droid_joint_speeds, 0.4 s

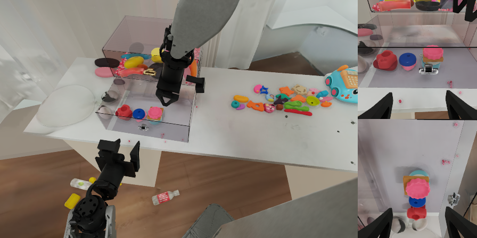R joints 32 -166 0 120 47 15 -11, 496 -243 155, 17 13 -98, -59 81 0, 62. L joints 1 26 -31 -122 19 32 15, 473 -56 102, 57 -79 -25, -81 -58 0, 62. Torso joints -522. Base. Head -45 55. Camera 186 4 597, 41 -39 -82, -70 -71 0

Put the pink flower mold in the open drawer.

[-0.13, 0.06, 0.07, 0.11, 0.04, -0.06, 0.00, 0.30, 0.00, 0.00, 0.00, 0.00, 0.00, 0.00, 0.00, 0.30, 0.000, 0.000, 0.000, -0.010, 0.00, 0.00]
